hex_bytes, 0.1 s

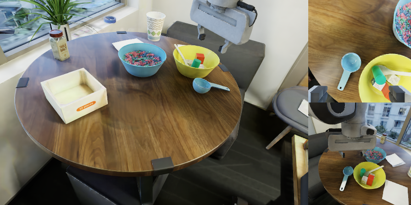R 197 243 556, 0 100 0, -53 0 85, 76. Camera 410, 6 67 74, 100 -9 0

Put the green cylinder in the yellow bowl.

8107A87AD800800800009
